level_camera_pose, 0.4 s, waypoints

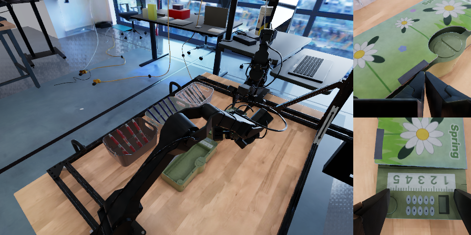R 309 573 757, -39 84 -39, -70 0 71, 59. L 230 573 602, -4 61 79, 100 -1 6, 0. Camera 629, 0 64 77, 100 0 0
R577643439461584461430500571059 L557643401496561579600499506000

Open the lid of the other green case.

R578644440465587464428500570060 L555640402495561579600500507000
